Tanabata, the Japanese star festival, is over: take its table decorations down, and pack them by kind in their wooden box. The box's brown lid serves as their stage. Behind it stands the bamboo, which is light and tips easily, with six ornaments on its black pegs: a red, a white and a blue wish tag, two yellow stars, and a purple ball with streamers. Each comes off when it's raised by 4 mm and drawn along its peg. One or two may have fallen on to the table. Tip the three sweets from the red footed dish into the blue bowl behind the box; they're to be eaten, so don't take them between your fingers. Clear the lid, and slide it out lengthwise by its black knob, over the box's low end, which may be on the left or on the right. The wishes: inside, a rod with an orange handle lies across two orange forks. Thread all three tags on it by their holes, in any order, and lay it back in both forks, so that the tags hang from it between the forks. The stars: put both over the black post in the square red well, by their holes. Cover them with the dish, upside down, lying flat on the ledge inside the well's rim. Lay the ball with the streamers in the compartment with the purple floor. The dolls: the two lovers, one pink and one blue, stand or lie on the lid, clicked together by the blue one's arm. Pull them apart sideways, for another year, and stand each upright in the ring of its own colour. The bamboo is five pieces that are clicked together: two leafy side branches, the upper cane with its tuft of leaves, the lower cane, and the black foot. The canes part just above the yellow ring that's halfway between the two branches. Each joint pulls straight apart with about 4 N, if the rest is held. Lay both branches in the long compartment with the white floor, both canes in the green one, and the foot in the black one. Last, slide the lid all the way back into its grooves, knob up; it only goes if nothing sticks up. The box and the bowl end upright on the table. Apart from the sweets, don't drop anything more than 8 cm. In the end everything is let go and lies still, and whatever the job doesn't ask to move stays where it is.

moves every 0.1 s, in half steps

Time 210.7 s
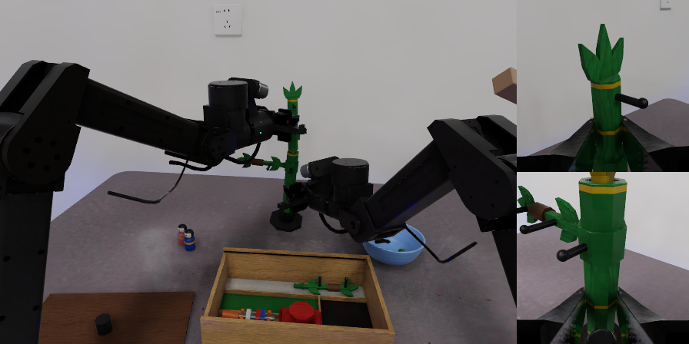C522 R517581429448513584585498553024 L519542428570500572571496430020

R502574488476498492490 L498490500
R504576485476500492490 L498492500
R504578485476500492490 L498494500
R504578487476500492490 L498494500
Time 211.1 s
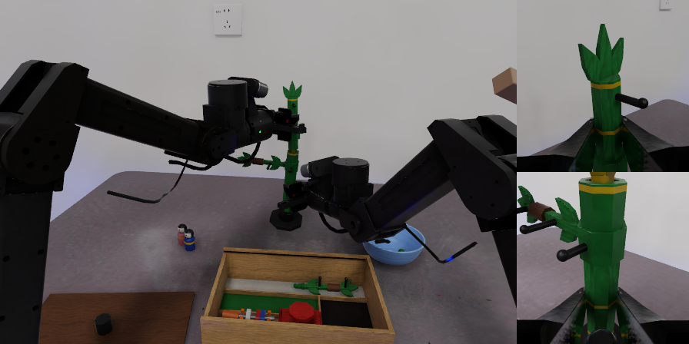C522 R517580429448512585585498553024 L519541427570500571571496430020

R502578488474498492490 L498494502
R502590486474498492490 L498514502
R502604486474498490490 L498534502
R502602486474498490490 L500552502
